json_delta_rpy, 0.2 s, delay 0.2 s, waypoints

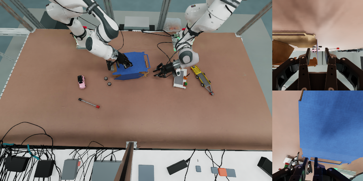R 374 -17 201, -14 59 -79, -95 -30 -6, 17. L 384 195 72, 11 -83 -55, 99 14 -1, 40. Camera 839 28 932, -32 0 -95, -2 100 1

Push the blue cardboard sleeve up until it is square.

{"right": {"position": {"x": -8.1, "y": -2.6, "z": -24.9}, "rotation": {"roll": 1.3, "pitch": 4.1, "yaw": -9.0}, "grip": 0.00}, "left": {"position": {"x": 5.6, "y": -67.1, "z": -28.0}, "rotation": {"roll": 0.5, "pitch": 1.2, "yaw": -0.4}}}
